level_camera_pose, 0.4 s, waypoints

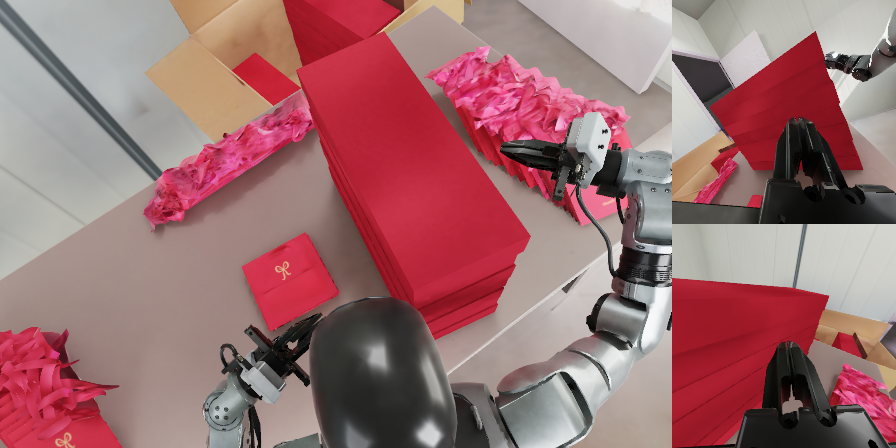R 145 553 376, -93 2 38, 37 -14 92, 0. L -129 614 166, 79 -23 57, 60 47 -64, 3. Camera 829, -15 88 45, 99 17 0
R536638344407502538537486592000 L468654292579477557560547436003

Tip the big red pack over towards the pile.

R536636343407501537536483592000 L470649291581470550558550436000
